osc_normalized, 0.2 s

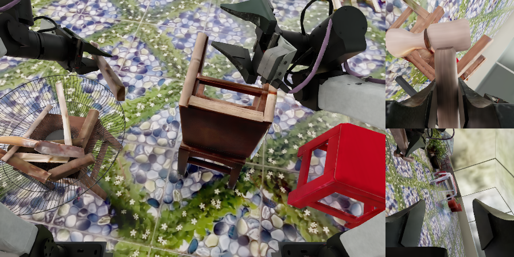R 400 -56 666, 7 99 13, 25 -14 96, 69. L 449 226 532, 50 -57 -65, 53 -39 76, 25. Camera 12 2 975, 48 0 -88, 0 -100 0

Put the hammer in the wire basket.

[0.000, 0.001, -0.006, -0.002, 0.013, -0.001, -0.59, -0.004, 0.279, -0.143, 0.266, 0.099, 0.037, 1.00]
